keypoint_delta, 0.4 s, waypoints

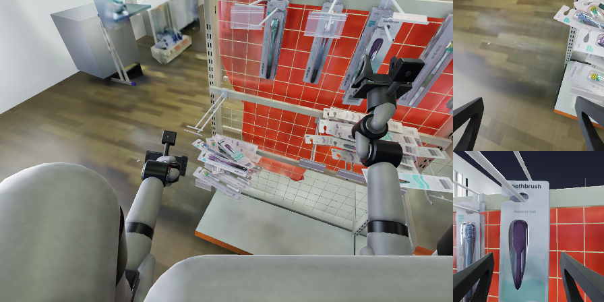R 379 245 547, 14 -48 87, 99 0 -15, 62. L -210 610 537, -11 66 75, 98 21 -3, 89. Base. Camera 1305, 0 72 69, 100 0 0

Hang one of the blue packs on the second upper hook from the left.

R528511478467536508477519523 L500500500 B500500501
